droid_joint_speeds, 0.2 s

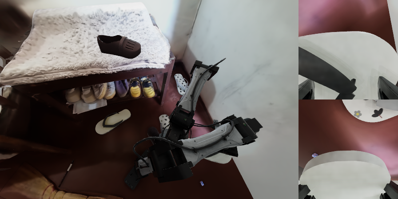R joints 99 79 54 -59 -29 81, -119 -3 127, -49 3 -87, 30 -93 -20, 71. L joints -124 106 100 -74 16 -55, -251 -61 188, -31 2 -95, -89 -34 29, 71. Camera -21 189 750, 30 -42 -86, -79 -61 1

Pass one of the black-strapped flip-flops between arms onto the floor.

[0.00, 0.00, -0.01, 0.01, 0.00, 0.00, 0.70, 0.00, 0.00, 0.10, -0.13, -0.04, 0.01, 0.27]
